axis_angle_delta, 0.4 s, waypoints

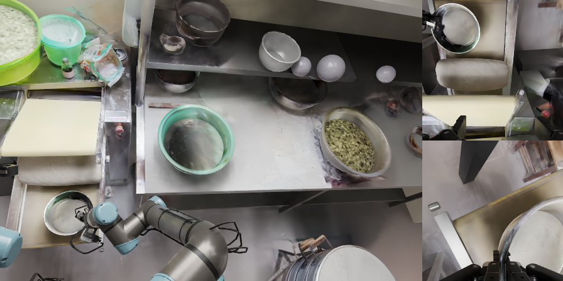R 285 134 28, 12 28 -95, 41 86 30, 6. L 380 357 413, 47 -1 -88, 1 100 0, 87. Camera -1 0 1341, 43 -29 -85, -13 -96 26

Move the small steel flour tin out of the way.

right position: 0.1 0.2 -0.4; rotation: 0.19 -0.90 -0.38 0.3; gripper: 0.0
